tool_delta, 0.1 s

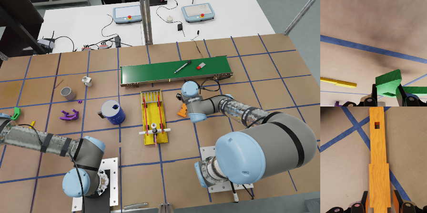R 155 953 471, 11 97 24, 90 0 -43, 38. L -1004 968 368, 60 71 37, -52 -1 85, 30. Camera 1019, -2 91 42, 100 2 0

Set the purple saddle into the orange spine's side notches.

R500500500500500500502 L500500500500500500471
